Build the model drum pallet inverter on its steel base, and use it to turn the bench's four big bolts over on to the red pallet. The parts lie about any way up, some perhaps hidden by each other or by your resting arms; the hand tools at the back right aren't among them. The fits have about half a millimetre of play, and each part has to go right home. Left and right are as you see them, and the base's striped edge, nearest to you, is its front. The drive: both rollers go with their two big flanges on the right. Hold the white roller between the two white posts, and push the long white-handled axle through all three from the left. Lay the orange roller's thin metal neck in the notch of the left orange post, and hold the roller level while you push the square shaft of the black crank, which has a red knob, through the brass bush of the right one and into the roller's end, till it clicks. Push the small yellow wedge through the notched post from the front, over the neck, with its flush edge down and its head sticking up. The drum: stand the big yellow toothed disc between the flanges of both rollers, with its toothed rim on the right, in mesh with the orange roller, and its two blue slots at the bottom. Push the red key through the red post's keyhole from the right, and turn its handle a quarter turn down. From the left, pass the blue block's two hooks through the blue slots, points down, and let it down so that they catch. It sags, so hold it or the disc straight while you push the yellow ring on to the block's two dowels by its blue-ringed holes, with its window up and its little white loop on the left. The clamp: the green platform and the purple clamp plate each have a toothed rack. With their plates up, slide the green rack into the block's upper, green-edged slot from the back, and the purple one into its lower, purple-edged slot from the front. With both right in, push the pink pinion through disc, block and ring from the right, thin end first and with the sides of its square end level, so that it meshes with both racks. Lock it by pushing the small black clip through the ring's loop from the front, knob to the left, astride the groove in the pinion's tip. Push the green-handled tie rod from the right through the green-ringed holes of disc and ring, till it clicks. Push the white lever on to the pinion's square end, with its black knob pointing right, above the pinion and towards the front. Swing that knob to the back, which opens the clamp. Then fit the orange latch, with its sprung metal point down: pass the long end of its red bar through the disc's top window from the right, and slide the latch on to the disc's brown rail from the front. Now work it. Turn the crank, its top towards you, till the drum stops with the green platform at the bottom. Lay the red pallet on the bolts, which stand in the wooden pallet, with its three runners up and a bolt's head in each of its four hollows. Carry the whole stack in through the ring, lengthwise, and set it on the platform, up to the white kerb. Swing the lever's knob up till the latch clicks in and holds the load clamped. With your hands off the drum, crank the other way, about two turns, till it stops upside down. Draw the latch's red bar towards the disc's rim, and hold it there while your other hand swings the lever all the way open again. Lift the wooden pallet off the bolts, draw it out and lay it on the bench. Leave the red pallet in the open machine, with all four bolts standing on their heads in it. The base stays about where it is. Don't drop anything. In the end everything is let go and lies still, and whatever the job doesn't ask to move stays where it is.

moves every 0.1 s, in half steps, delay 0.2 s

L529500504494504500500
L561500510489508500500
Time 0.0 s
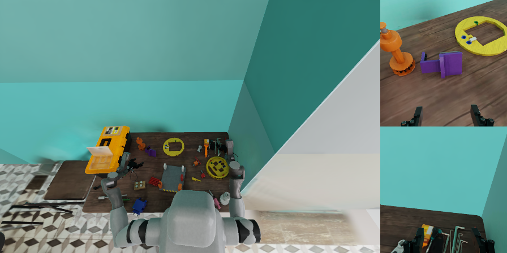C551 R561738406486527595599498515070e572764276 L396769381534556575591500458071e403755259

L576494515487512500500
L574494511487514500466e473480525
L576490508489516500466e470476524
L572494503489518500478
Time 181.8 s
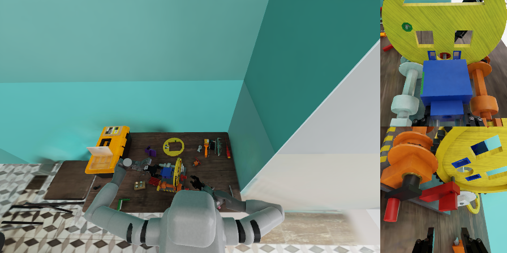C551 R500781348437543565504419558040e617733284 L447772356586550490489499401044e379717283

L514506503501506502490
L508502504
L503498503
L501496502
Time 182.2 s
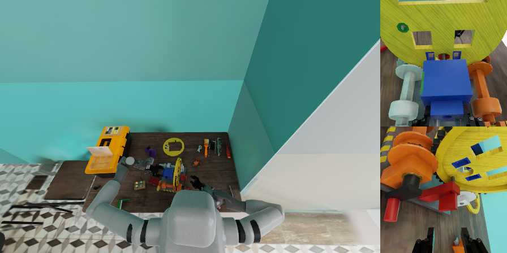C551 R500781348437543565504419558040e617733284 L449773356585551487486499401044e380716286

L503496501
L501496502
L501496502
L501496502
L501496502
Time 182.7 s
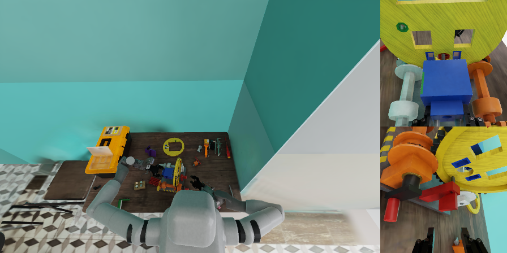C551 R500781348437543565504419558040e617733284 L449773356585551487486499401044e380716287

L501496502
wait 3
L506498500
L513498500
L515498499503500501490
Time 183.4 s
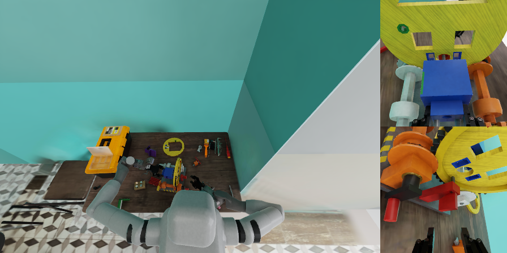C551 R500781348437543565504419558040e617733284 L449773356585551488486500401044e380716287

L510498498
L506500498e497484503
L504502499e498482505
L503502497
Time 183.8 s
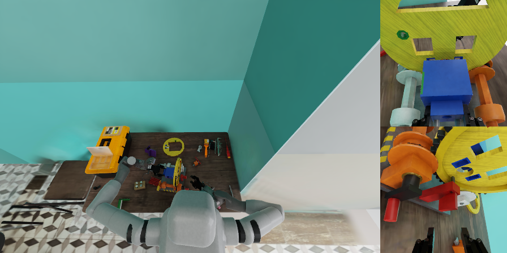C551 R500781348437543565504419558040e617733284 L452772357585551488486501401044e380715287

L504500499
L506500498
L506500498
L506500498
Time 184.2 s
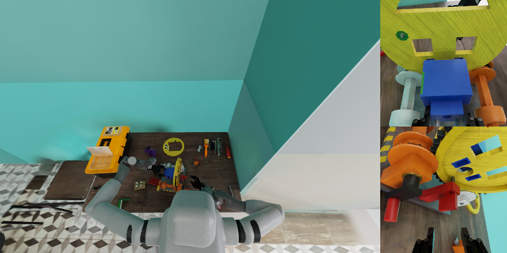C551 R500781348437543565504419558040e617733284 L453772356585552488486501401044e379713287

L506500498e498486505
L506500500e498484507
L504500499
L504500499
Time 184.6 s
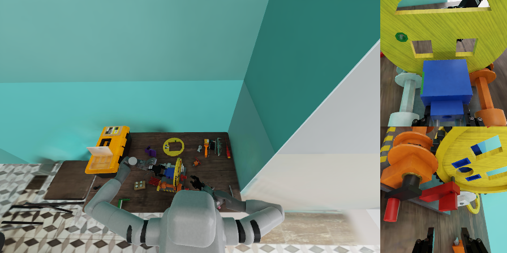C551 R500781348437543565504419558040e617733284 L454772356585552488486500401044e379712288

L508500499
L508500499
L510500498
L508500499
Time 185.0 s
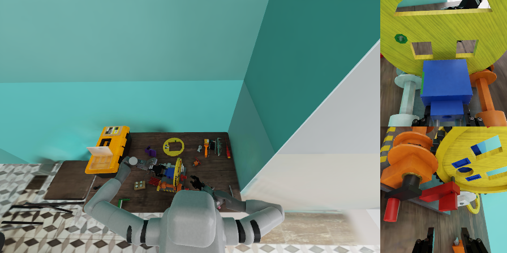C551 R500780348437543565504419558040e617733284 L455772356585552488486501401044e379711288

L508500499
L508500499e500486506
L508500499e500484506
L506500498
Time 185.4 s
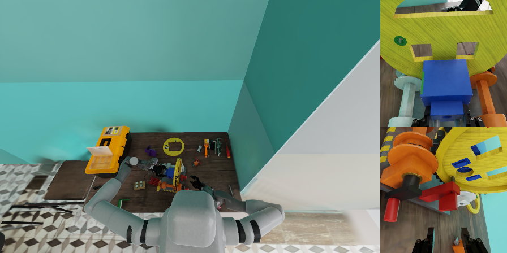C551 R500780348437543565504419558040e617733284 L456772356585551488486500401044e379711288

L506500498
L508500499
L508500499
L500500500
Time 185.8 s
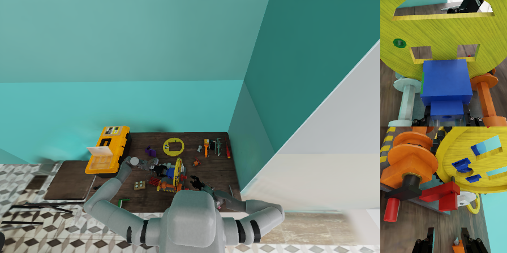C551 R500780348437543565504419558040e617733284 L457772356585552488486501401044e379710289

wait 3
L502502499
L502506499
L502508499
L502510499
L502510499
L502510499
L502510499
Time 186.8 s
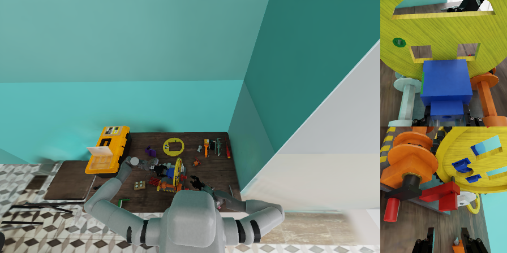C551 R500780348437543565504419558040e617733284 L457773356585552488486501401044e379710289

L501512497
L501508497e500490504
L502506499e500490504
hold
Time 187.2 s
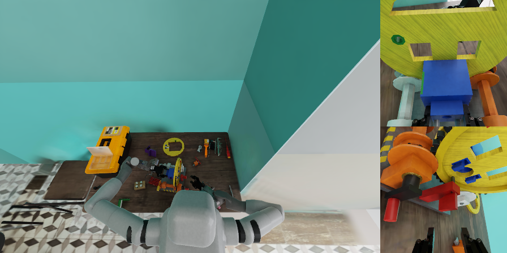C551 R500780348437543565504419558040e617733284 L457774356585551489486501401044e379710290

hold
hold
L502500499
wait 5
L500500500500500500514
L500500500500500500512
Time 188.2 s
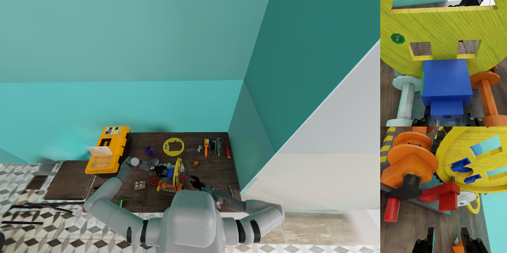C551 R500780348437543565504419558040e617733284 L457774356585552488486501401044e379709290

L502500499500500500509
hold
hold
hold
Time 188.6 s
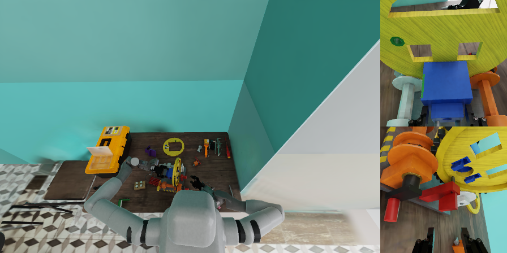C551 R500780348437543565504419558040e617733284 L457774356585552489486501401054e379709290

hold
L487492500
L473484501
L451472507
L436466513
L436458528500484504500
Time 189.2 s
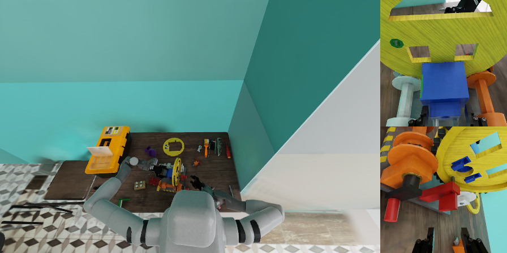C551 R500780348437543565504419558040e617733284 L454772355585551487485500401054e379708289

L438452540495470508500
L455454544495466508517
L472462545495466508517
L484470542492466507510
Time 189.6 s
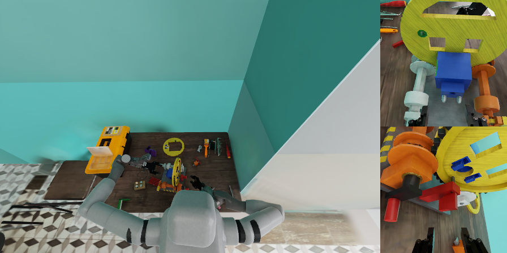C551 R500780348437543565504419558040e617733284 L442763363584555500502496400060e376704284

L486474543494466507500
L491480544495468508500
L492482543493468509500
L497486544493466509500
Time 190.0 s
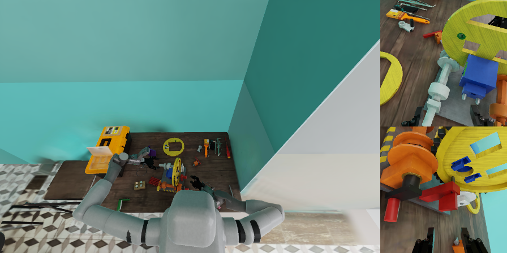C551 R500780348437543565504419558040e617733284 L439759372578560517527492404070e375701281

L498490546495466508500
L499494543494468507500
L499498545492468507500
L504502545493468509500
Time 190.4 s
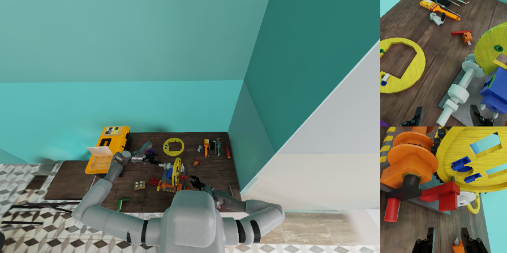C551 R500780348437543565504419558040e617733284 L438757382568566532551489415070e375700281

L506504545495468508500
L506510545494470507500
L506516545492470507500
L505524543490468508500
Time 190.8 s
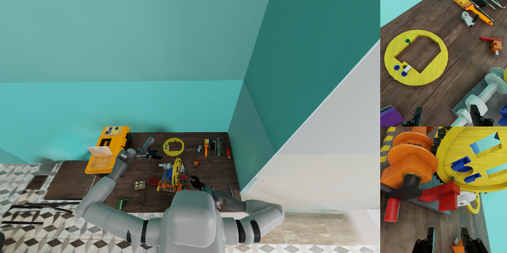C551 R500780348437543565504419558040e617733284 L439758392555571544571489430070e377701286

L505526543492468507500
L506530545493468509500
L506534545490468508500
L508540546492468507500
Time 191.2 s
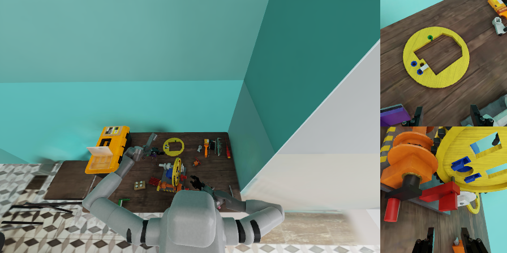C551 R500780348437543565504419558040e617733284 L439763401538577551587490451070e381705294

L505544547492466507500
L506550547490468508500
L507550549492468507500
L506554547492468507500
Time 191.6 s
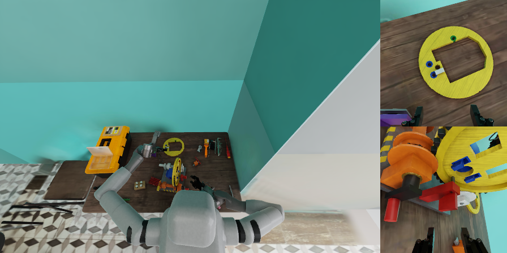C551 R500780348437543565504419558040e617733284 L440771411520582553596494474070e390710305

L504554541491472505500
L503542531495478504500
L500536523497484503500
L498536518496488501500
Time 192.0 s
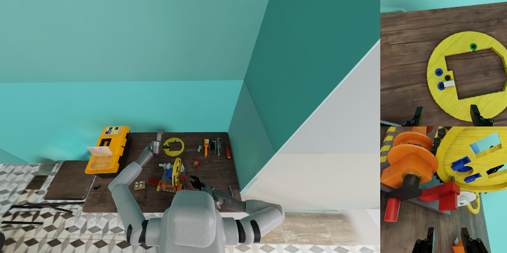C551 R500780348437543565504419558040e617733284 L442780420506585553600497494070e400714315

L497532514496490501500
L495528510497490503500
L497524510497492503500
L498522507496494501500
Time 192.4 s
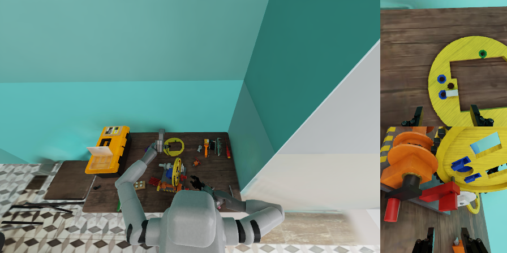C551 R500780348437543565504419558040e617733284 L442785424501586552600499501070e407716319

L496518506498494501500
L496518506498494501500
L496520506498494501500
L495516504
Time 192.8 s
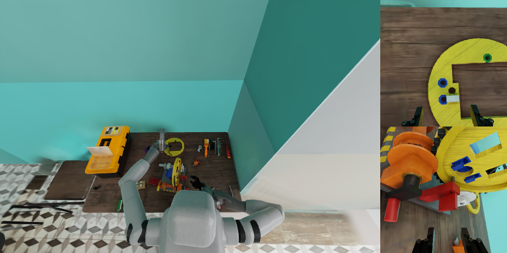C551 R500780348437543565504419558040e617733284 L442787425498586551600499505070e410717321

L496512500
L495508498e506512498
L497508497
L499506496
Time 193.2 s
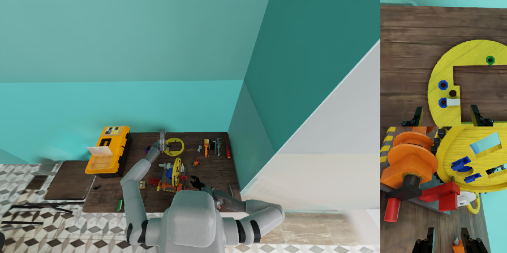C551 R500780348437543565504419558040e617733284 L442789426497586551600500506070e412718321

L497506499
L497504499
L497504499
L497504497
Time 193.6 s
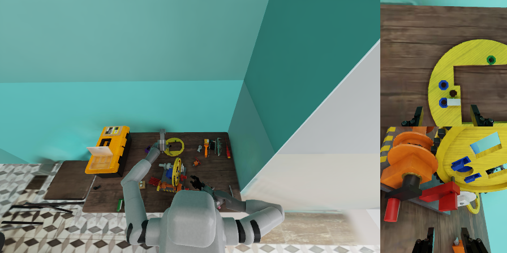C551 R500780348437543565504419558040e617733284 L442789426497586550600499506070e412719321

L497504497
L497504499
L496504500
L495504498
L497504497
L497504499
L496504500
L495504498
L497504497
L496504500
L496504500
L495504498
L497504497
L495504498
L496504500
L496504500
L495504498
L497504497
L495504498
L496504500
L495504498
L492520507
L493532515498500501500
L490534514
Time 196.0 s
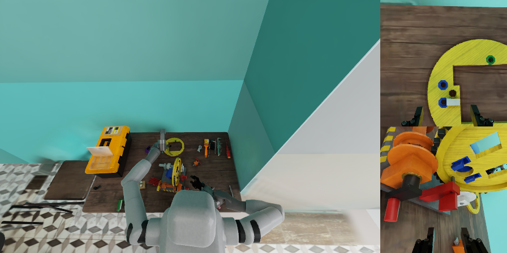C551 R500780348437543565504419558040e617733284 L442790427498586551600499506070e414719321

L491526512
L491518510
L492514507
L495514508
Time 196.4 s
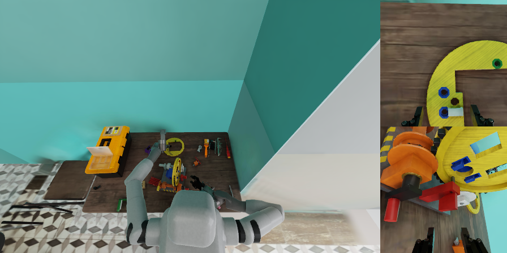C551 R500780348437543565504419558040e617733284 L441795429498587550600500506070e418720323

L495514508
L494514507
L494514507
L494510507
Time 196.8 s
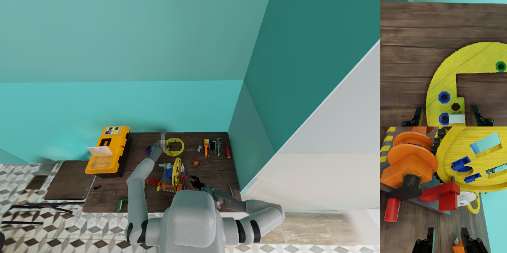C551 R500780348437543565504419558040e617733284 L441798431498587550600500506070e420720324

L494504502498500501460
L494500502498500501460
L496502501500500500460
L497502499501500502460
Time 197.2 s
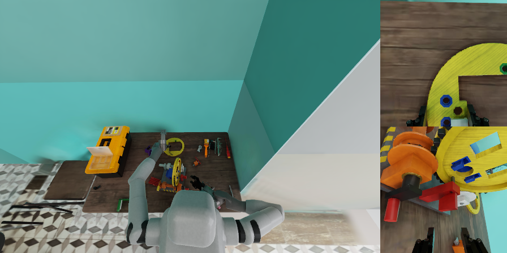C551 R500780348437543565504419558040e617733284 L441799432498587549600500506059e422720325

L496502500501500502460
L496502500
L493504498
L493504498
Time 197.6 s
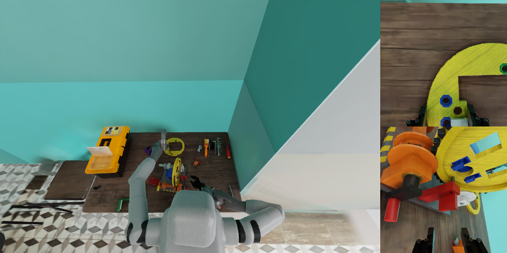C551 R500780348437543565504419558040e617733284 L441798432497587549600500505059e421719324

L493504498
L493504498
L493504498
L496502500
L496502500
L496502500
L496502500
L496502500
L496502500
L497502499
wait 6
R492490503492498507500 L498474488499502492490
R486478503486494514500 L500446477500504483490
R488468509487494516500 L502428478503504480490
R486454509483494519515 L507424468505506473490
R483440511479492523515 L509424456505510466490
